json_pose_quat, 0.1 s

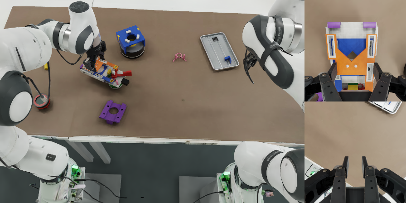R 383 -384 248, 0 0 -100, 63 -77 0, 28. L 468 266 97, 0 -1 -100, 91 -42 0, 70. Camera -181 9 1031, 44 0 -90, 3 -100 2
{"right": {"position": [0.383, -0.384, 0.248], "rotation": [0.001, -0.942, -0.337, 0.000], "gripper": 0.028}, "left": {"position": [0.468, 0.266, 0.097], "rotation": [0.003, 0.844, 0.537, -0.003], "gripper": 0.070}}

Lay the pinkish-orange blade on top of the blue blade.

{"right": {"gripper": 0.029}, "left": {"position": [0.469, 0.267, 0.097], "rotation": [0.001, 0.842, 0.540, -0.005], "gripper": 0.030}}
